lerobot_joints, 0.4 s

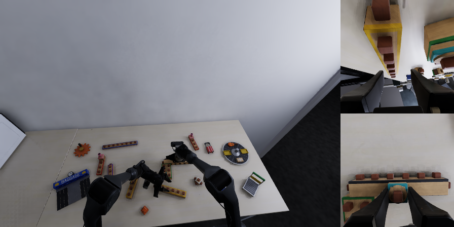R joints 32 123 -88 -8 48 35, 406 -81 57, 24 2 -97, 4 -100 -1, 31. L joints -31 114 -56 -68 47 -52, 240 -10 59, -15 -68 -72, 97 -26 4, 47. Camera -40 7 971, 69 -4 -72, -3 -100 2
{"right_j1.pos": 31.6, "right_j2.pos": 122.9, "right_j3.pos": -87.9, "right_j4.pos": -8.2, "right_j5.pos": 48.3, "right_j6.pos": 35.0, "right_grip.pos": 31, "left_j1.pos": -30.6, "left_j2.pos": 113.6, "left_j3.pos": -56.3, "left_j4.pos": -68.2, "left_j5.pos": 46.6, "left_j6.pos": -51.5, "left_grip.pos": 47}

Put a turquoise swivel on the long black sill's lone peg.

{"right_j1.pos": 31.4, "right_j2.pos": 123.4, "right_j3.pos": -87.4, "right_j4.pos": -8.2, "right_j5.pos": 47.3, "right_j6.pos": 35.4, "right_grip.pos": 18, "left_j1.pos": -30.9, "left_j2.pos": 114.3, "left_j3.pos": -55.9, "left_j4.pos": -68.6, "left_j5.pos": 47.8, "left_j6.pos": -51.6, "left_grip.pos": 47}
